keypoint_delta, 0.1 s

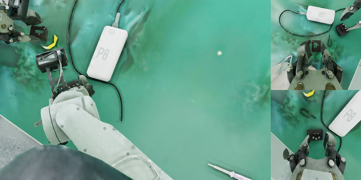R -158 998 200, -14 89 44, 95 -1 32, 47. L -250 962 340, 76 64 -6, -9 0 -100, 32. Camera 1043, 0 98 19, 100 0 0

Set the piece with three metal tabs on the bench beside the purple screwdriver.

R500508500504501501495502498 L500500500501500512499500488
